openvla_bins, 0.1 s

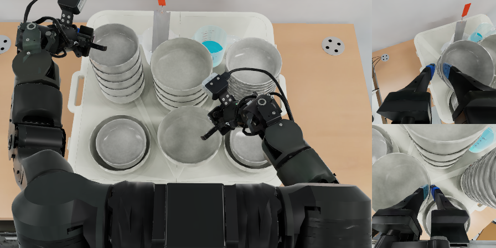R 62 -20 984, -42 0 91, 72 -60 33, 4. L -225 -200 953, 25 -23 94, 94 31 -17, 17. Camera 981, 1 -42 -91

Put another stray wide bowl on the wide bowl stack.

131 118 109 128 132 137 0 128 126 118 127 127 129 52
